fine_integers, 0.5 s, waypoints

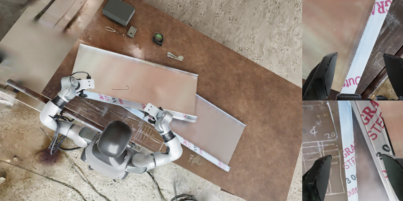R 279 -100 157, 6 30 -95, 99 -11 3, 62. L 210 290 160, 21 -30 -93, -80 -60 1, 62. Camera 3 -3 1363, 28 -4 -96, 48 -86 17
27942,-9950,15652,-21817,-19648,-3635,6231,21025,28969,15981,26179,-13045,4905,6159

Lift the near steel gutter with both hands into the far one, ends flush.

29483,-6948,15585,-20789,-21912,-1944,5590,21278,28929,16224,25736,-14583,3472,5588
